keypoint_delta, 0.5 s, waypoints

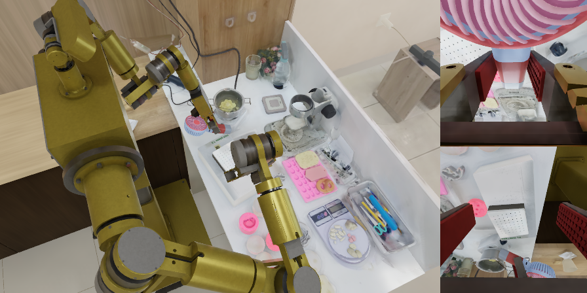R 79 960 510, -12 95 29, -93 0 -38, 82. L -18 1011 736, 33 94 -7, -22 14 97, 33. Camera 1178, 0 84 54, 100 0 0

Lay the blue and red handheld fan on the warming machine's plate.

R500500500504500502496500498 L552523447544477434510488498
